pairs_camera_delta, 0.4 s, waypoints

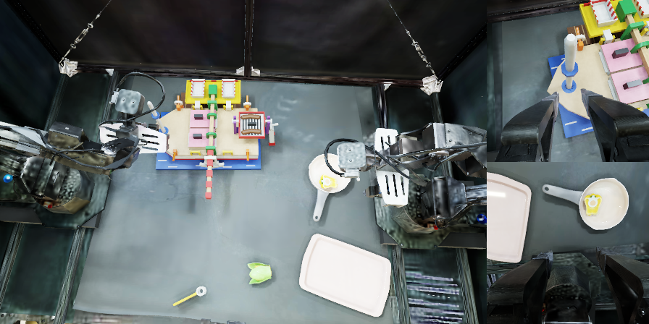R 267 41 697, -17 33 93, 5 -94 34, 47. L -237 -89 810, 12 -41 90, 99 16 -6, 24. Camera 899, 0 -35 -94

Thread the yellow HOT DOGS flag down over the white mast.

R: position x=+0 y=+0 z=+0 rotation rx=+0.0 ry=+0.2 rz=+0.0 grip=+1 | L: position x=+75 y=+128 z=-18 rotation rx=-14.6 ry=-4.4 rz=+20.9 grip=+1
